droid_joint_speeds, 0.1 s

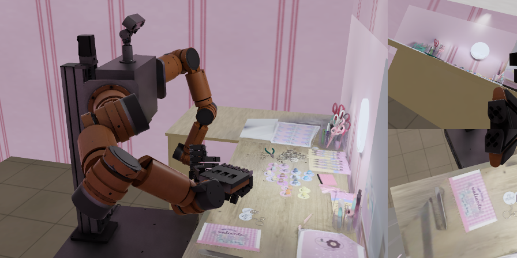R joints 112 -12 32 97 -138 -39 27, 470 -368 126, -17 15 -97, -89 -44 9, 50, tips -96 -74 149, -103 -125 153, -80 -143 150, -37 -90 43, -19 -109 34. L joints -109 -91 -115 -39 -85 -118 117, 406 127 14, 99 -11 -12, 6 -43 90, 36, tips -97 78 146, -94 112 147, -70 129 147, -37 91 42, -18 109 34. Torso joints 446. Base. Camera 583 -1639 856, -15 93 -34, 99 16 0

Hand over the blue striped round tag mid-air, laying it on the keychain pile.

[0.00, 0.00, 0.00, 0.00, 0.00, 0.00, 0.00, 0.67, 0.000, 0.000, 0.000, 0.000, 0.000, 0.000, 0.000, 0.000, 0.000, 0.000, 0.000, 0.000, 0.000, 0.000, 0.000, 0.30, -0.12, -0.17, 0.75, 0.12, -0.04, -0.24, 0.77, 0.000, 0.000, 0.000, 0.000, 0.000, 0.000, 0.000, 0.000, 0.000, 0.000, 0.000, 0.000, 0.000, 0.000, 0.000, 0.000, 0.000, 0.000, 0.00]
